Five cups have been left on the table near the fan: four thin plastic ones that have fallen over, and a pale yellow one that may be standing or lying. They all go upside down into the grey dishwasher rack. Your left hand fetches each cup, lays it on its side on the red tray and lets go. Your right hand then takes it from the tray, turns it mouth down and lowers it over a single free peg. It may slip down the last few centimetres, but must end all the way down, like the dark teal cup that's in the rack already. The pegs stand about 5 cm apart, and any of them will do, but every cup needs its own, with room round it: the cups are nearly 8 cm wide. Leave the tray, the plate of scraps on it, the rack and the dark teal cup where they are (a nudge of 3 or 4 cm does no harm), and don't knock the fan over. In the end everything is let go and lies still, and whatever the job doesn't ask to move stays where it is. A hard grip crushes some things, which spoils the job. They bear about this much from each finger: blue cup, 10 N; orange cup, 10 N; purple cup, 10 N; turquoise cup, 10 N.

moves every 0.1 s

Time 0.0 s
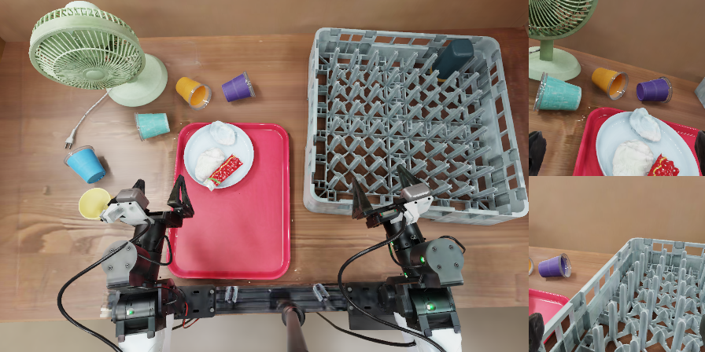C573 R555647297472504596596502528094 L443652295503512599595470501095

L500497501497499497500
L500495502494498494500
L497483506489495491500
L494464511489492490500
L492454521488489489500
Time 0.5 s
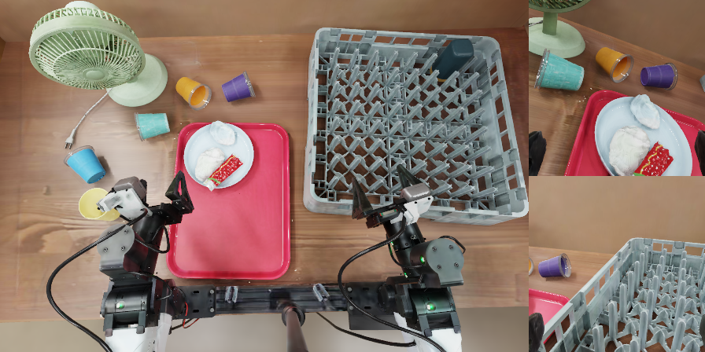C573 R555647297472504596596502528094 L443652297502530595592463510095

L490456528487487489500
L490462536486486489500
L491466542487485490500
L494472550488484492500
L495478554488484494500
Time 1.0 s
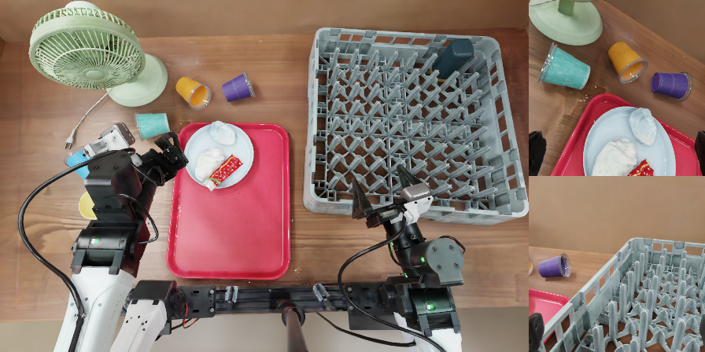C573 R555647297472504596596502528094 L442644313494556583584458534095

L497487559488483496500
L499494561489483497500
L503500563491483498500
L505508563491482500500
L507516559492483502500
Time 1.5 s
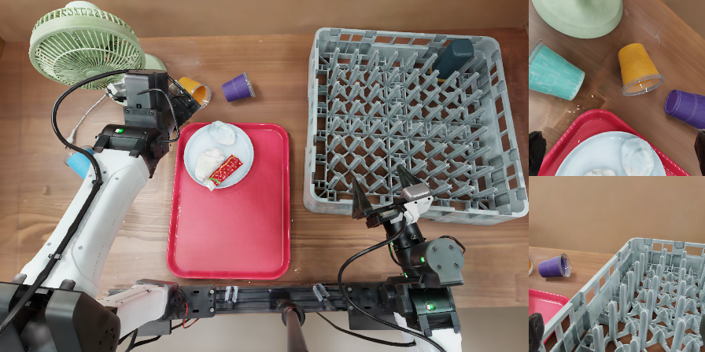C573 R555647297472504596596502528094 L444650337482574565575468557095

L508521556494484503500
L507522547495486503500
L507522542497487504500
L507520535498489504500
L507519531499490505500
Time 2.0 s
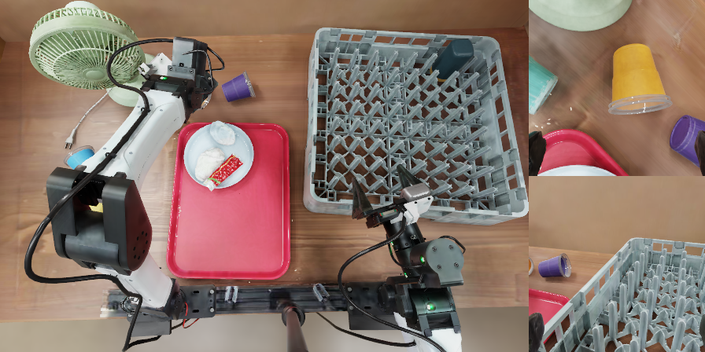C573 R555647297472504596596502528094 L449664353471581551568479571095

L506514524500492504500
L505510519501492504500
L499505517502495503500
L494502518502496502500
L494499515503498501500
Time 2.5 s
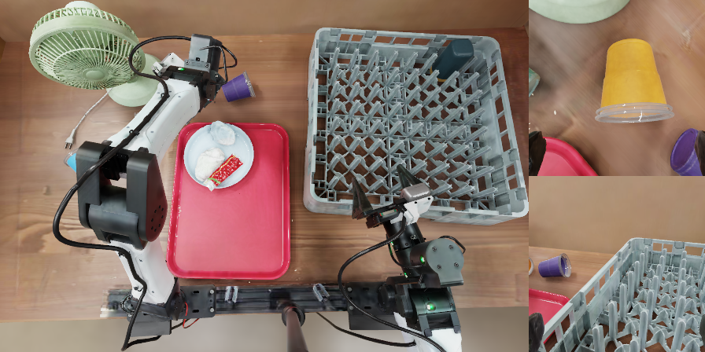C573 R555647297472504596596502528094 L450671358467582547565483574095

L495496512503498501500
L496495510503498501500
L496495509503498501500
L496495509503498501500
L496495509502498501500
L496495509502499501500
L496495509503498501500
L496496508
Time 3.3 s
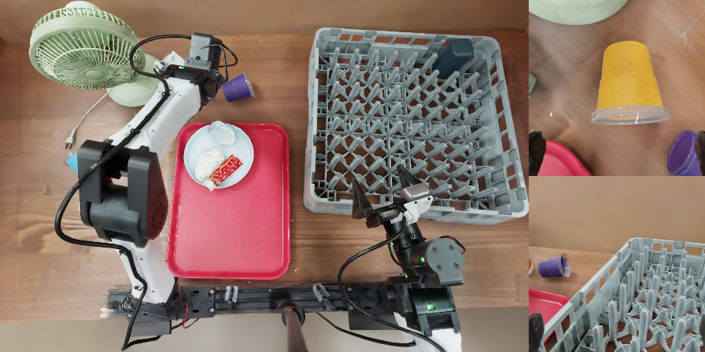C573 R555647297472504596596502528094 L451670359467582548564482574095

L496496508
L496496508
L496496508
L496497507
L496497505
L497498503
L498499503
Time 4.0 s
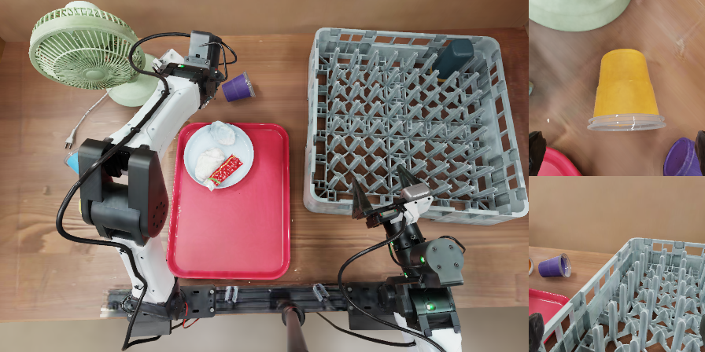C573 R555647297472504596596502528094 L450670360466581549564482575095

L499499502
L499499502
L499499502
L499499502
L499499501
L499499502
L499499502
L499499501
L499499501
L500506505
L500513508
L501525511
L502534512
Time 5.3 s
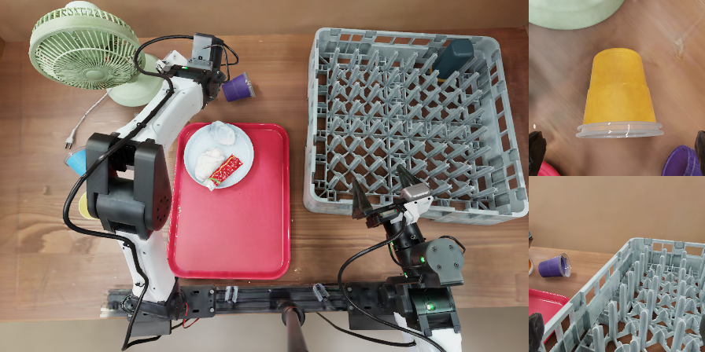C573 R555647297472504596596502528094 L450675363466580550564480575095

L502536511
L501535510
L501526508
L500519506
L500509504500500501491
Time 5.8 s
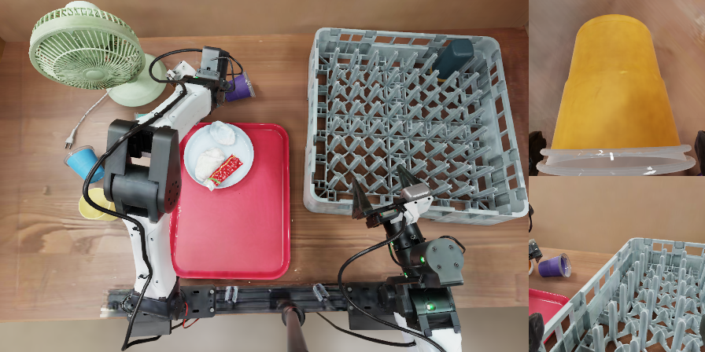C573 R555647297472504596596502528094 L451688366466581548564482575093

L500502503501500500491
L500499502501500500484
L499499502501500500488
L499499501500500500494
hold
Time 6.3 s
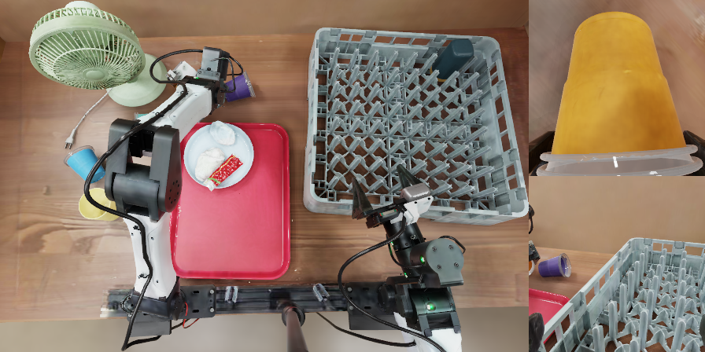C573 R555647297472504596596502528094 L451688367466580549564481575077

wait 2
L500483500502501500500
L500467499504501500500
L505453488504505500500
L510439479504508500500
L516436463506515501500
L522444451507522502500
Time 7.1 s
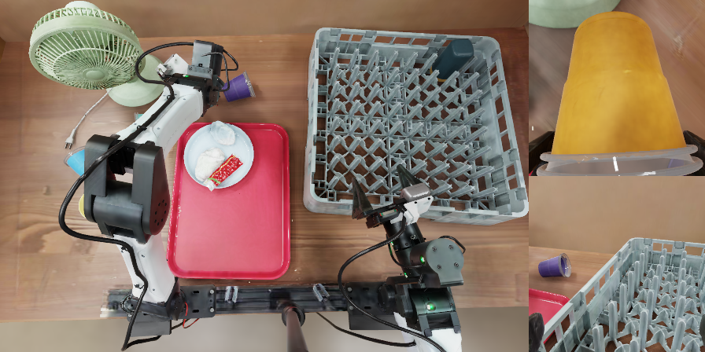C573 R555647297472504596596502528094 L451673360468577555567478571077

L527465441506528503500
L527480437504532504500
L525493432503535506500
L525499429504537507500
L528502424505540507500
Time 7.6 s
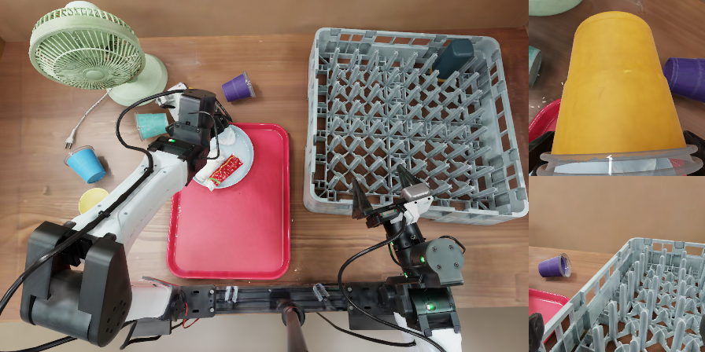C573 R555647297472504596596502528094 L458665335487570571588476540077

L530504420506542507500
L532506419506543507500
L532508420507543507500
L531508425508541507500
L530510429508539506500
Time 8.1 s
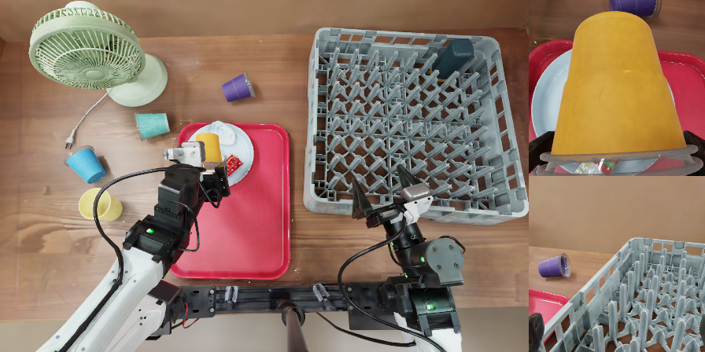C573 R555647297472504596596502528094 L466665308514562577598481498077

L529511434507536505500
L527512438507534504500
L524511443507529504500
L521511446507525504500
L518512455505518503500
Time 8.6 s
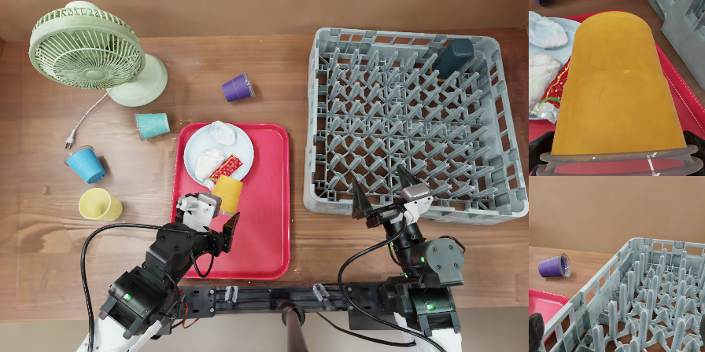C573 R555647297472504596596502528094 L475665283541556572590487459077

L512513463503511502500
L506514474501504503500
L502514481499500503500
L498517489498496504500
L496517492497495505500
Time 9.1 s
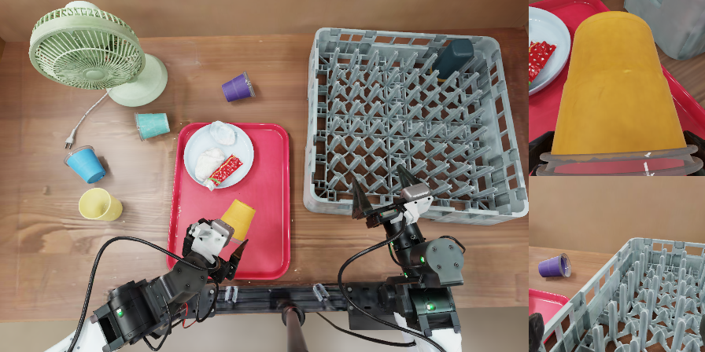C573 R555647297472504596596502528094 L480668270549557566583492445077

L496518496496494504500
L496519498494494504500
L498513500495496503500
L501507500496499503500
L503503500
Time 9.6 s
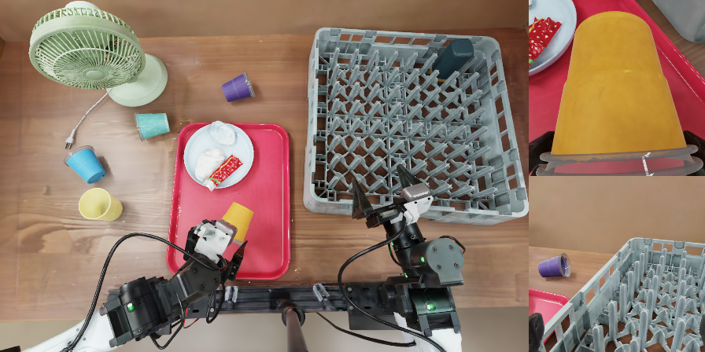C573 R555647297472504596596502528094 L479673269541564565587495450077

L504499499
L504497499
L504496499
L504496499
L504496499
L504496499
L504496499
L503497499
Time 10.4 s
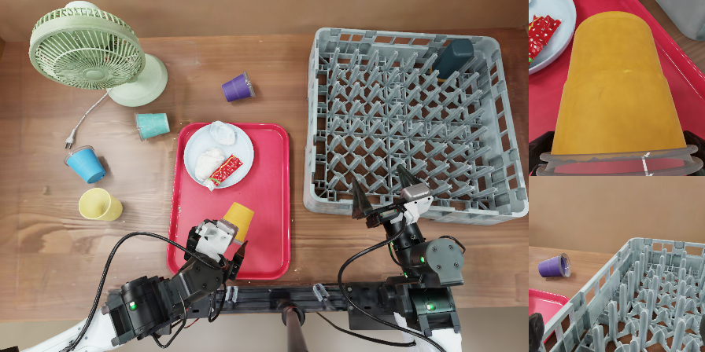C573 R555647297472504596596502528094 L479673269541564565587495450077

L503497499
L502498499
L502498499
L502499499
L502499499
L502499499
L502499499
L502499499
L501499499
hold
L501499499
L502499499
L502499499
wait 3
L501503499498500500500
R500499500 L502507500496499500500
L501515499492498503500
L500523499489497507500
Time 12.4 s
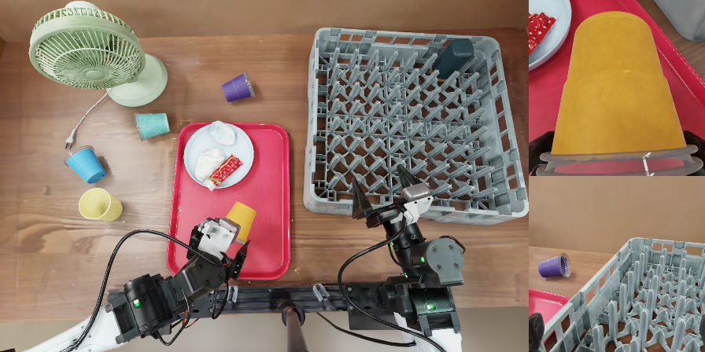C573 R555647297472504596596502528094 L480674270540567562587493451077

L499527498488497509500
L498528497488497509500
L498524497490497508500
L497521497492497507500
L497515498494498506500
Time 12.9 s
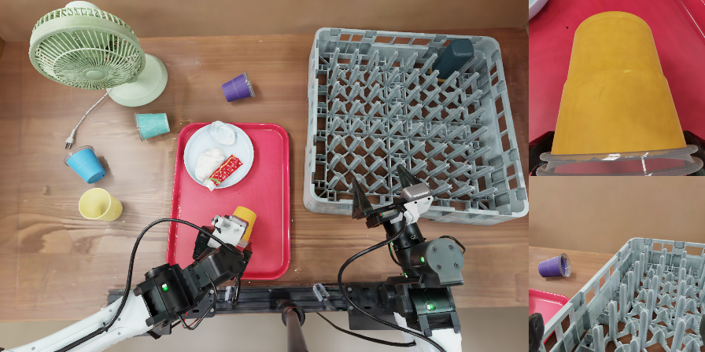C573 R555647297472504596596502528094 L480684269529579553589498455077

L497511499496499504500
L498506500498500503500
L498503500
L498502500500501502517
L498501500500501502517
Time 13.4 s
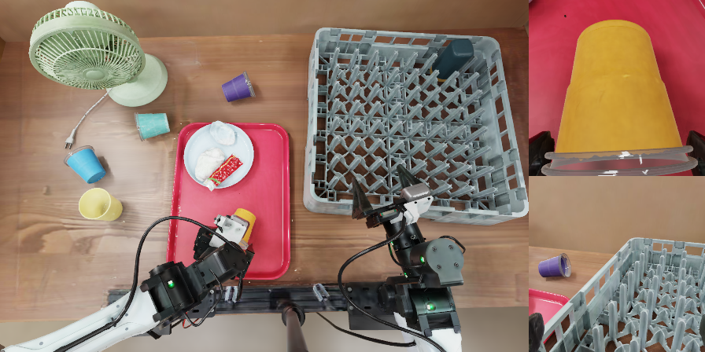C573 R555647297472504596596502528094 L480686269527581552589499455084

L498501500500501502509
L498501500
L498502500
L498502500
R494500499496497502489 L498494500503501499500
R487501498491494504489 L498487501505501496500
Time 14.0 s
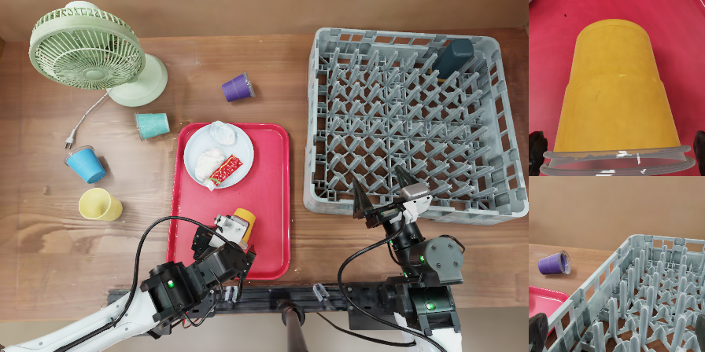C573 R554649297471508595596503529086 L479685268528581552589499455093

R477494496483489510495 L498473501509503493500
R469483495479487515500 L498464502512504491500
R463475496475486519500 L494457508513504493500
R459474497472486521500 L489455514512504496500
R456474498470488521500 L483465521509505505500
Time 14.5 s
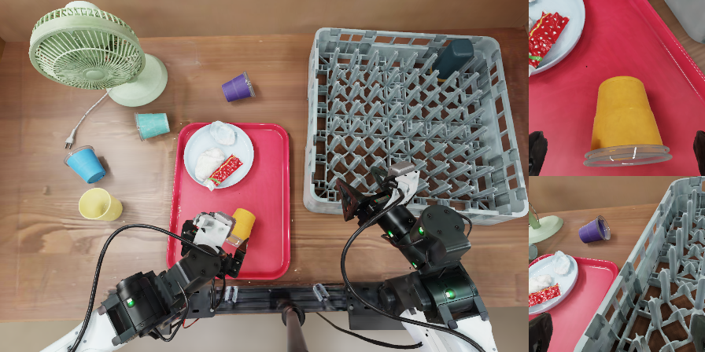C573 R543646296454536581588530537084 L477669272537568563589494454093

R454474499468489520500 L482477523506508512500
R452476500466491518500 L481488526504512520500
R451478501465493517500 L480493528503515523500
R448483500464495515500 L479494532503517525500
R447486499464497513500 L477494535503518527500
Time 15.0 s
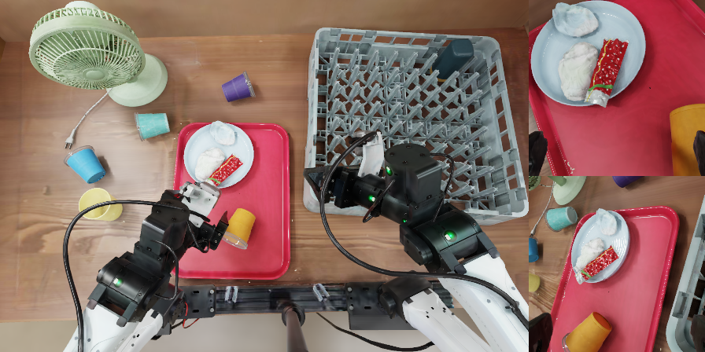C573 R524642296440563549578559521084 L465662287522572566587517453093

R446492497463499510500 L473498539501520529500
R446498496462500507500 L469500543500520530500
R447504492462502504500 L463502549497521532500
R448509490462503501500 L458502552495521534500
R451516484463505498500 L455502554492523533500
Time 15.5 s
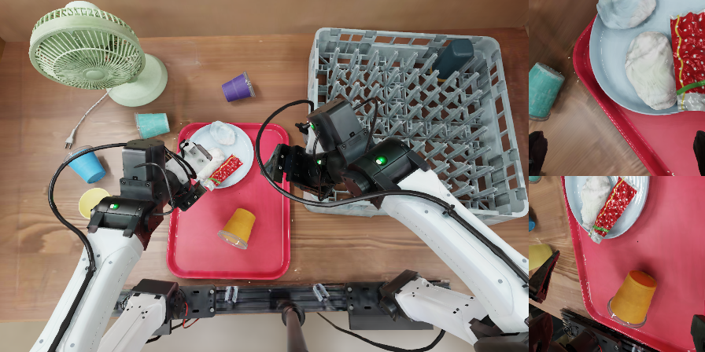C573 R504649294442581508580559487084 L449662307504582558566542437093

R453521482464505495500 L453503554490523532500
R459524478466506492500 L454502552489523529500
R463525477468506491500 L456504547488522526500
R469523476472507490500 L461504542489519521500
R473521477475507490500 L464504539490516516500
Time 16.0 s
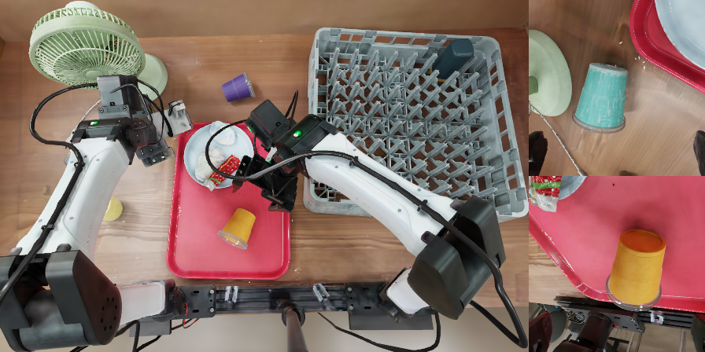C573 R491662286456586474586532460084 L432662330490588547535547419093

R477517479479506491500 L471508532492512510500
R480515481482505492500 L476511528493510506500
R485511482485504493500 L485517517493507503500
R489508482487504494500 L491521510493505501500
R490505490492503496500 L497520503494504500500
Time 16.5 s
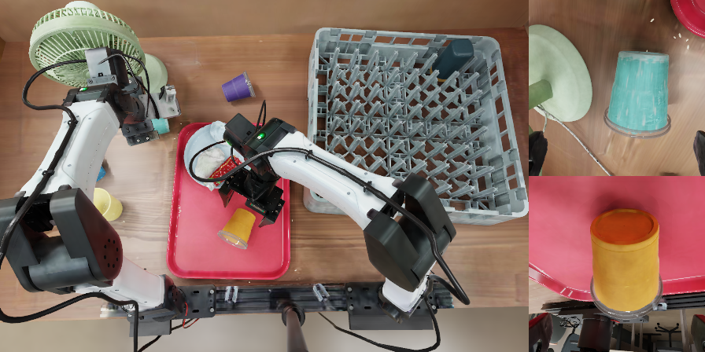C573 R486670279466584458587510451084 L424666341488590542525543413093

R489504497497502497500 L499516502496502499500
R491502499 L500511500497502499500
R494500498 L500507500
R496499499 L500506499
R496498499 L500506499
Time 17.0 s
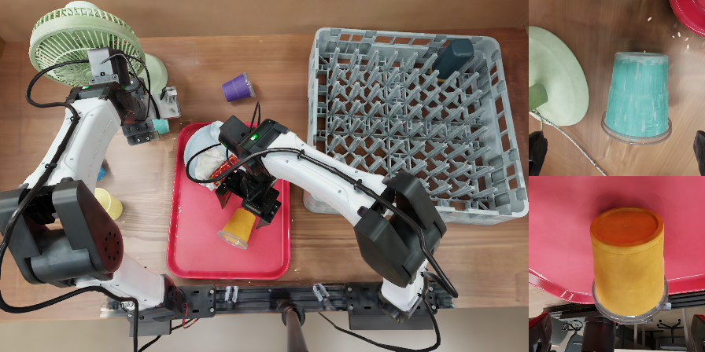C573 R484671279467584457586508450084 L423668341488591540523542412093

R496498499 L500507498
R496499499 L500507498
R496499499 L501507498
R496499499 L501507498
R496499499 L501507498
R497499499 L501507498
R497499499 L501507498
R497499499 L501506498
R497499499 L501505499
R498499499 L501503499
R498499499 L501502499
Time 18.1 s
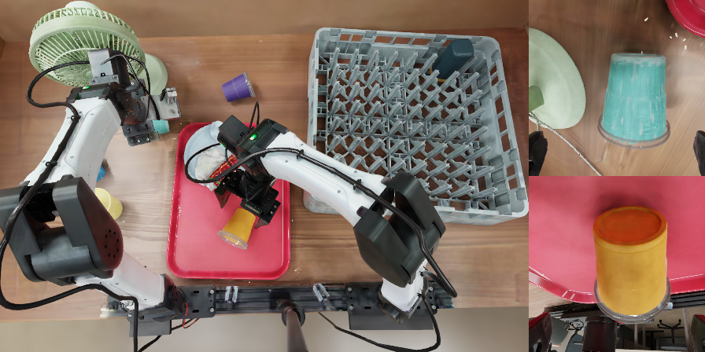C573 R484671279467584457586508450084 L423669341489591539523541412093

R498499499 L500502499
R498499499 L500502499
R498499499 L500502499
R498499499
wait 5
R500507500500498500495 L500508502500498499490
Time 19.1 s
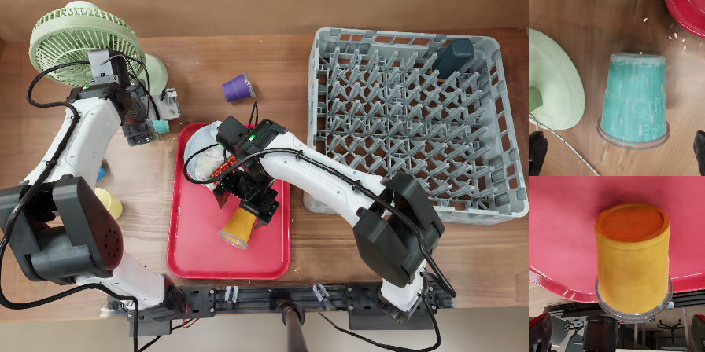C573 R483671279467584457586508450083 L423669341489591539523541412091

R500514500499496500495 L500516504499497498490
R500525499498494499500 L499529507498496498495
R501531499498492499500 L499537508497495497500
R501533499498491499500 L499541507496495497500
R501532499498491500500 L500540505496495497500
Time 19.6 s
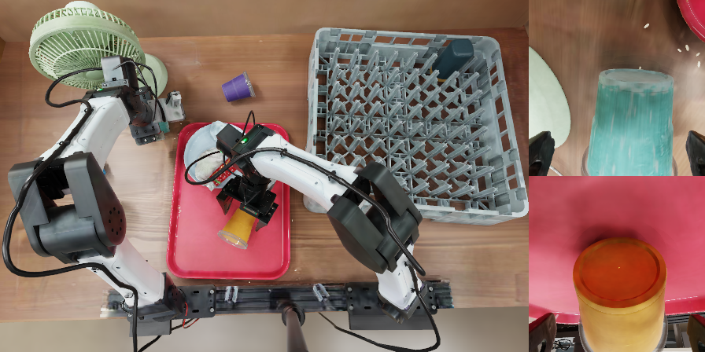C573 R484682278475583451589500455079 L423682345490593536526537411084

R501525499499493500500 L500531504497496498500
R500518500499495501500 L500523502498497499500
R499509501500498501487 L500512502499499500487
R498504502501499501487 L500505501500500500487
R498501502501500502483 L500501501501500500482
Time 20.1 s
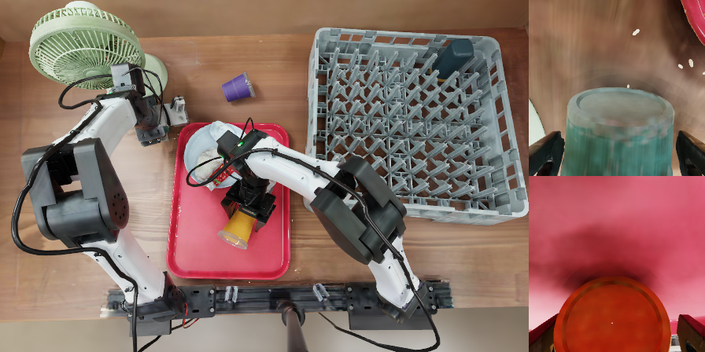C573 R485688277478582448590497457064 L423690345491594533527534410069

R498501502501500502488 L500500501501500500488
R499501501501499501494 L500500501501500500494
hold
hold
hold
R499485502502500503500 L500487500502500501500
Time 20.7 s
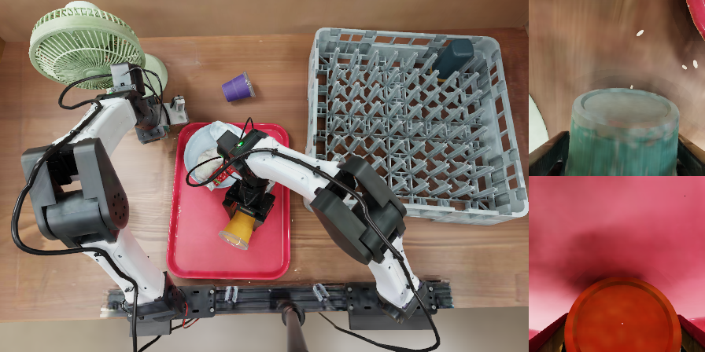C573 R485688277477582448590498457057 L423689346491594533527535410061

R499468501503501505500 L500475500504500501500
R500444504505503507500 L504460499506500501500
R501421507508504509500 L508445498508499501500
R509410520518502512500 L519445484507498498500
R520411530525500514500 L529455470504496496500
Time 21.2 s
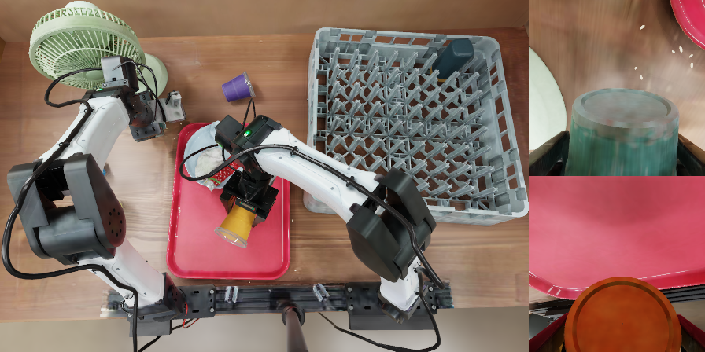C573 R485671277473584453590505457057 L423680344490593535528537411061

R535435537532498510500 L541469456501493491500
R545457540536496507500 L547481448499491487500
R550474541539495502500 L547488446498487485500
R555485540539495498500 L547491445497485484500
R557491543541496495500 L548494445496484485500
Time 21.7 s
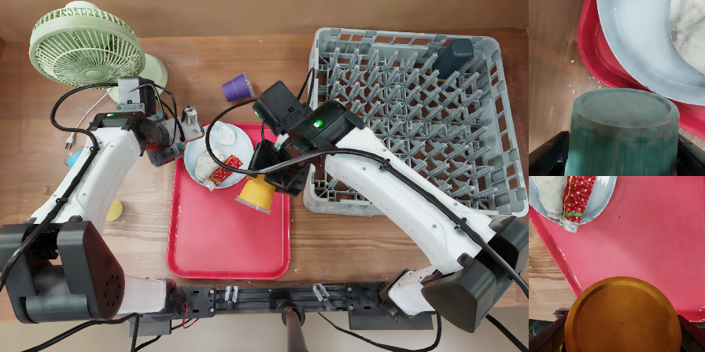C573 R499650295460592497588538471057 L442672323501595533541530414061

R559493544541497492500 L547497445495484485500
R561496544540499488500 L546498445494483486500
R562499544540501485500 L544499445493482487500
R564502543538503481500 L542499446492481489500
R566502542537506479500 L539500447492481490500
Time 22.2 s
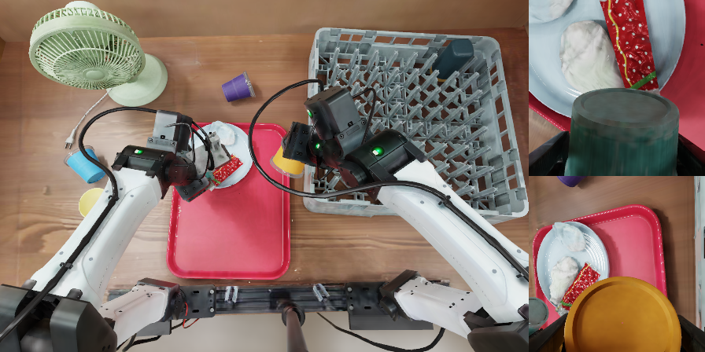C573 R516647315466581548590542492057 L460671302510596525557515420061

R566502542535509476500 L534500452492481493500
R567502540533512474500 L529501456493482495500
R566508538528514472500 L524502462494483496500
R567514536523516471500 L519502465495485498500
R563513532519518472500 L515503469497487500500
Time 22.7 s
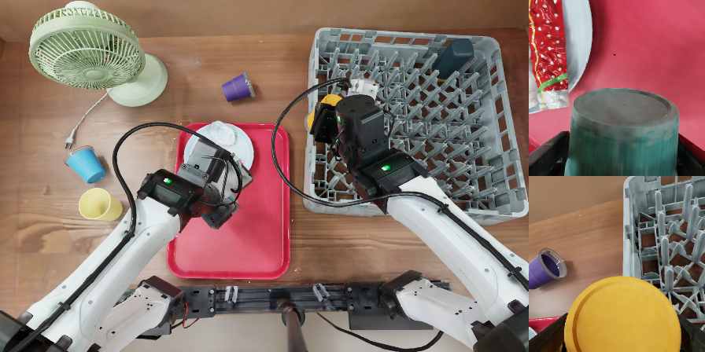C573 R535645335492554584597524494057 L474670286514597518568504427061

R560514528515518474500 L514503471498489501500
R558513525511517477500 L510506474498491503500
R558510525508516480500 L507509476497492504500
R550505526505512485500 L501513482497493505500
R542500528504508489500 L497516488497494506500
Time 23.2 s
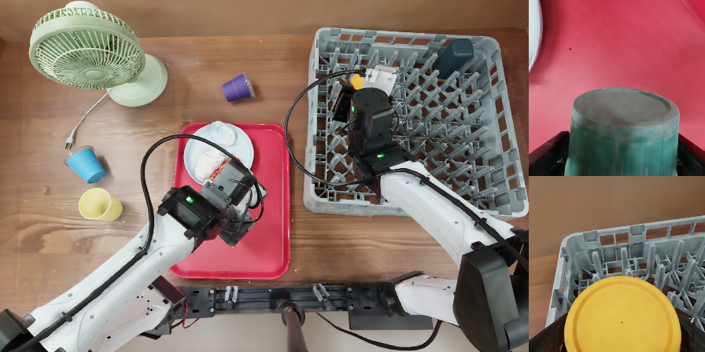C573 R553648349517537591598506479057 L481672278513598515572501431061

R532503520501506493500 L497512498497495505500
R523504514499505496500 L501507505499497503500
R510505507499503499500 L501502506
R502503504 L501497506
R502499502 L501495505503498500500
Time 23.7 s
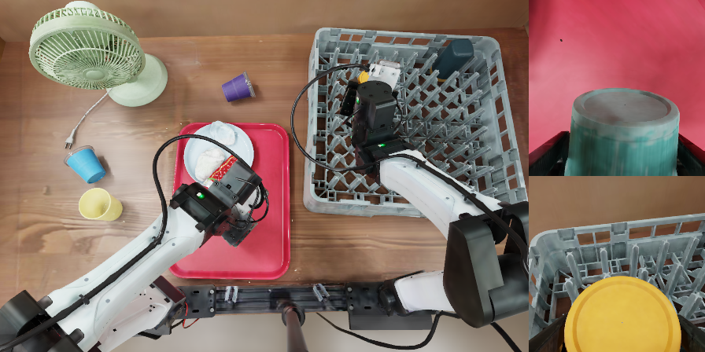C573 R558652353522539590597501476057 L481676278510599511574500432061

R504495502502502500500 L501495505503499500500
R504493502503502500500 L501495505503499500500
R504492502503502500500 L501495505503499500500
R505493501502502500500 L501495505503499500500
R505493501502502500500 L501495505503499500500
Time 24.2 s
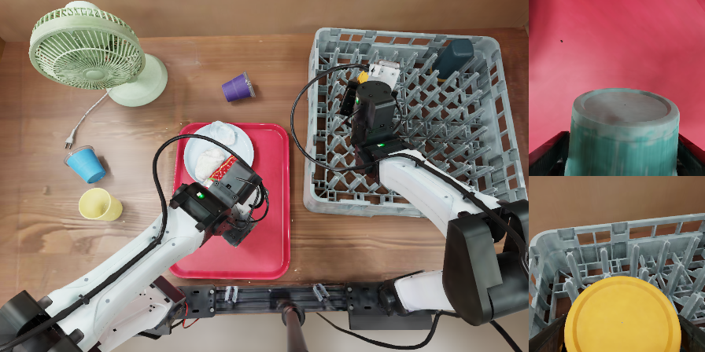C573 R557652353522538590597502476057 L481675278510599511574500432061

R505493501502502500500 L501495504
R504493501502502500500 L500497503
R505493501502502500500 L500498503
R505493501502502500500 L499498502
R505493501502502500500 L499498502
R504493501502502500500 L499498502
R505493501502502500500 L499498502
R504494501502502500500 L500498502
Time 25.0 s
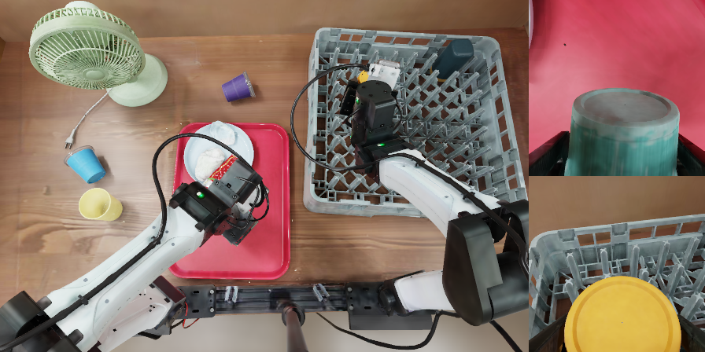C573 R557652353522538590597502475057 L481675279510599512574501433061

R504495500 L500498502
R504495500 L500498501
R504495500
R504495500
R504495500
R504495500
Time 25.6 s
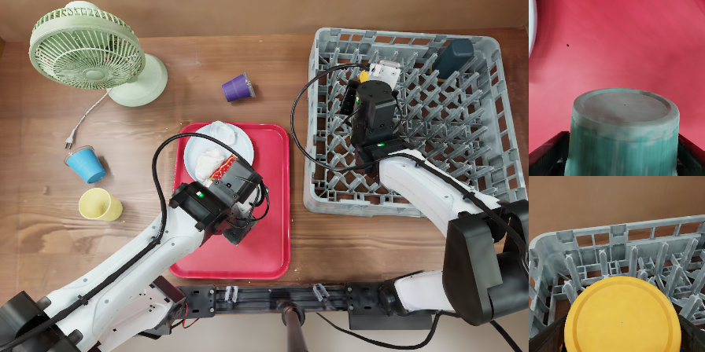C573 R558652353523538590597502475057 L481675279510599512574501433061

R503496500
R502496500
R501497500
R502497500
R502496500
R501497500
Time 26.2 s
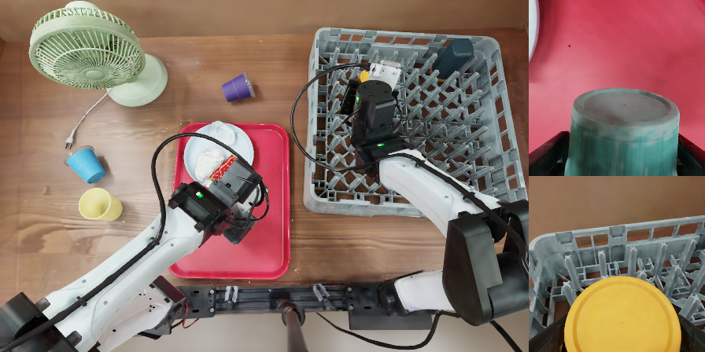C573 R558651353523537590597502474057 L481674279510599513575502433061

R501497500
R501497500
R501502501500501500500 L500504500499500501500
R501506501499502501500 L500508501498500502500
R502516503498503501500 L500516501495500504500
R501525504496503501500 L500523500493500505500
R501531503495503501500 L499528499491500506500
R500532503495503501500 L499528498491500506500
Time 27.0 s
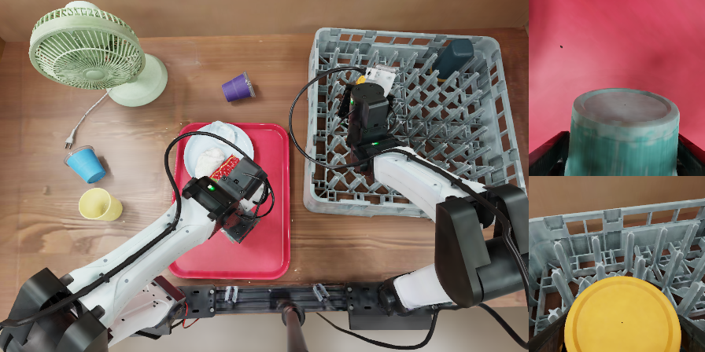C573 R559659354526541587596500471057 L481680280505600508574501433061

R500528502496503501500 L498527496492500506500
R500526501496502501500 L498523496493500505500
R499518501497501501500 L498518496494500504500
R498514500 L497516495494500504500
R498509500 L498511496496500503500
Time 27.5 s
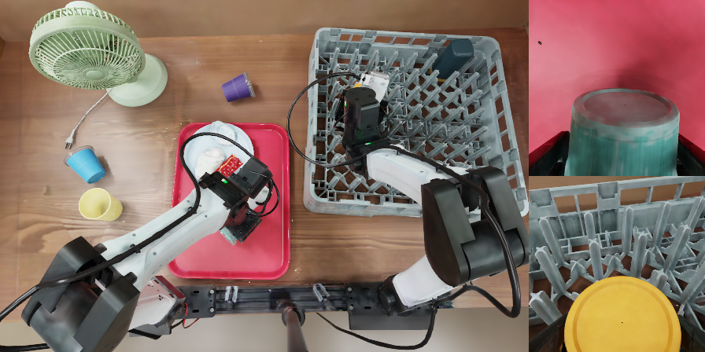C573 R559667355528545585595499470057 L481686279500600501574501433061

R498507499 L499508497497500502500
R499506499498500501511 L499506498498500501524
R499505499498500501511 L499506498498500501524
R499505499499500500506 L499506498498500501512
R498504499 L499506498
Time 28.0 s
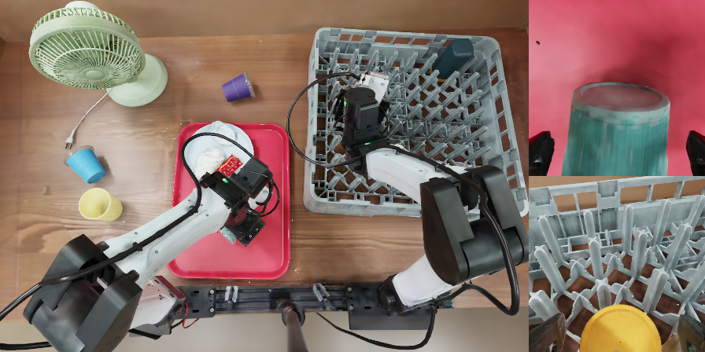C573 R559667355528545585595499469068 L481687279500600501575501433084

R498504499 L499506498
R499505499 L499505497
R498491498500498500500 L499494498501501499500
R498476498502495500500 L499483497503501497500
R496456497505494500500 L499467498507500494500
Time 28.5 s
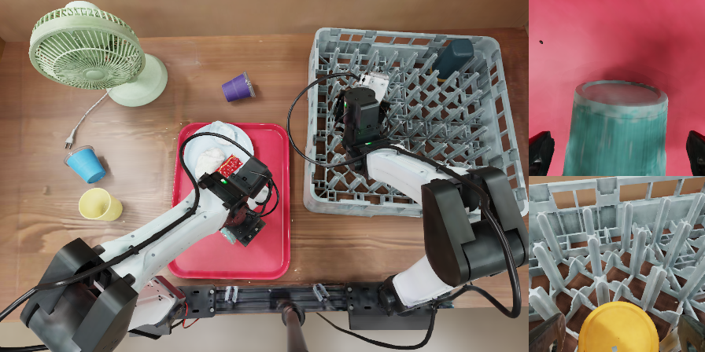C573 R559666354527545585595499470068 L481684279501600502575501433084

R493436497508493501500 L499455500509500492500
R479448481504492505516 L500451511509502492506
R466468465499490509516 L501453520508504493506
R451486454493486519507 L500466538506508495500
R445498449488485528500 L500477550506513495500
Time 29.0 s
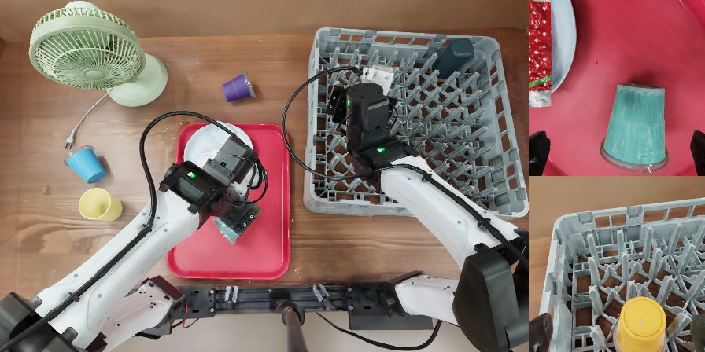C573 R549649344514548586598507480083 L480665289510598516575503434090

R445500451484485534500 L499488558506518496500
R443498455482486537500 L500496559507521496500
R442498457478488538500 L501499560508523496500
R440494458477490538500 L502501561509524497500
R440500456472493536500 L502503561510524498500
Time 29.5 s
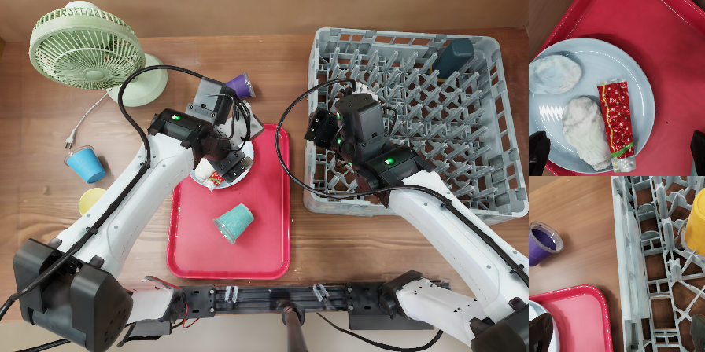C573 R531652326482572567591538485083 L479662317518594527562511422090

R441508454467495533500 L502505561511524499500
R442508454464497529500 L502505560512523500500
R443509453462499527500 L502505560512522501500
R444506452461501524500 L503506556512521502500
R446504451460503521500 L502506553512520502500
